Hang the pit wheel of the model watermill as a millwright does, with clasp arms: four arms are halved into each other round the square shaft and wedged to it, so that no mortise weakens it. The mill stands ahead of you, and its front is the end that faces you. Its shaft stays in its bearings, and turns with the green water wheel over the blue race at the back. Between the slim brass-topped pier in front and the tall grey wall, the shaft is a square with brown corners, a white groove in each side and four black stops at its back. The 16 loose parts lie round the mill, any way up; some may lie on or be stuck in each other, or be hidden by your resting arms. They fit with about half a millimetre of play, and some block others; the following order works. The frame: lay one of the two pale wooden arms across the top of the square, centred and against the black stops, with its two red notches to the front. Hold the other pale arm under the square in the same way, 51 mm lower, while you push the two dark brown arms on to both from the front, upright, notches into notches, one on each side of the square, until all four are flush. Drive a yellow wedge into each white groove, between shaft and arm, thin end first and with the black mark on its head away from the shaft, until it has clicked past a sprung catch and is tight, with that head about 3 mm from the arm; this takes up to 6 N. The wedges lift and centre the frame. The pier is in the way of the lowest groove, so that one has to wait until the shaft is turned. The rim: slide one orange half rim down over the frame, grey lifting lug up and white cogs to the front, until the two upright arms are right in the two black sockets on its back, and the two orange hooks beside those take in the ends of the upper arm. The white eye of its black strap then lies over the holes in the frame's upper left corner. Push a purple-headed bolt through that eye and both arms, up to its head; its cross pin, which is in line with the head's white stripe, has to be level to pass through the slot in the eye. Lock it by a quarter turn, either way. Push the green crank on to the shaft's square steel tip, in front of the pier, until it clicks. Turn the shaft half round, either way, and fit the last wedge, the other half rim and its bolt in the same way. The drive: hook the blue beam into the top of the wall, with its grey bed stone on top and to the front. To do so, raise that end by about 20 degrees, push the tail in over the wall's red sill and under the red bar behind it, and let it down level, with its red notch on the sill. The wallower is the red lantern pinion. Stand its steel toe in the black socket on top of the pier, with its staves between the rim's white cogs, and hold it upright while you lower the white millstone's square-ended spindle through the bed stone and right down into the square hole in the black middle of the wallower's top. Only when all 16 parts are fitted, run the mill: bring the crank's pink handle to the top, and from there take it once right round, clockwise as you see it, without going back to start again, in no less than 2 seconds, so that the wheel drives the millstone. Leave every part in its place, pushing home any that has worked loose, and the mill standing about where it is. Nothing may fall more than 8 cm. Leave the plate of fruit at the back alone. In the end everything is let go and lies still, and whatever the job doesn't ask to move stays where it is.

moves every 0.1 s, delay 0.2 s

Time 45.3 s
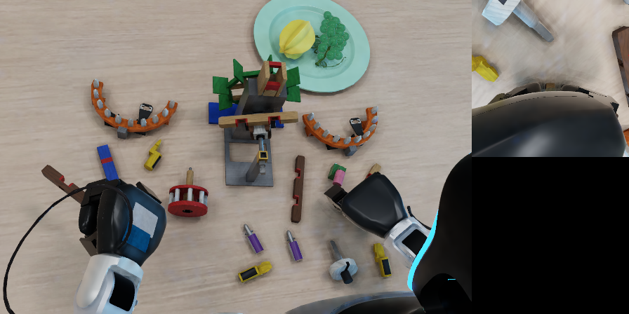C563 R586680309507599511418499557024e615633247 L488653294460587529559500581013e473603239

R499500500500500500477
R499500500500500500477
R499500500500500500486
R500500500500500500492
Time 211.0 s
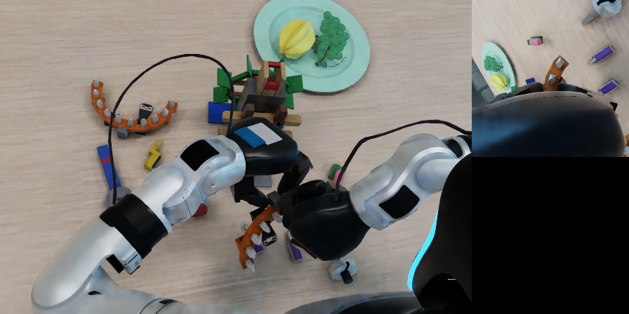C563 R558648299520579558463561430017e608598296 L542645302535583457588487546013e485621265

L500500499500500500490
L500500499500500500490
hold
hold
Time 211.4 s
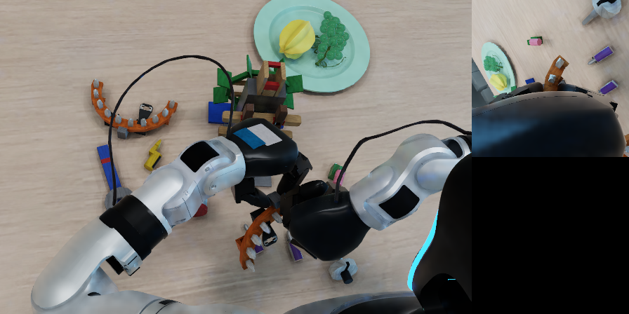C563 R558648299520579558463561430017e608598296 L542645302535583457588487546013e485622265

hold
hold
R500499500500500500514
R500499500500500500514
R500499501500500500510
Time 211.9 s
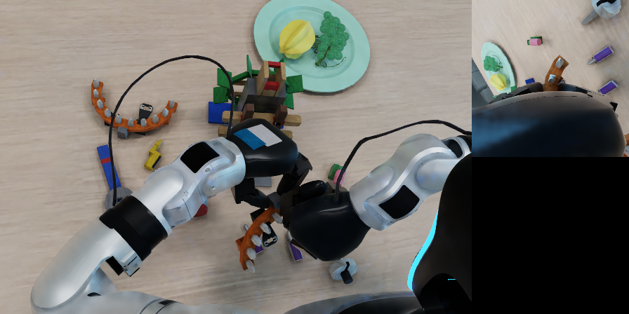C563 R558648299520579558463561430017e608598296 L542645302535583457588487546013e485622265

R500499501501500500507
R500500501501500500506
R500500500500500500505
R500500500500500500505
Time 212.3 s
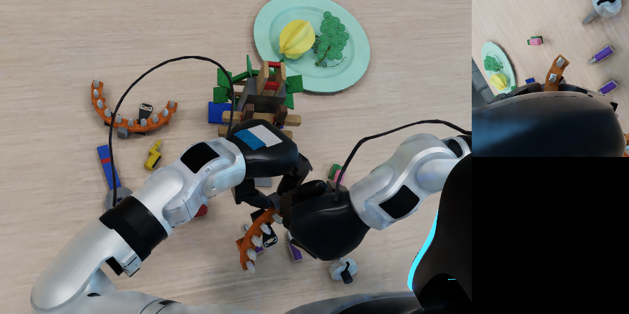C563 R558648300520579558463561430020e608597296 L542645302535583457588487546013e485622265

R499496497500500500505
R498492494500500500505
R496487490
R495486487
R495486487
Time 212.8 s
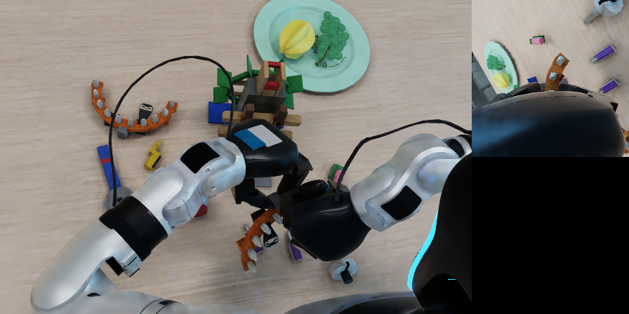C563 R558646299521578560463563431021e607596296 L542645302535583457588487546013e485622265

R495488487
R505489488
R512489490
R520492495
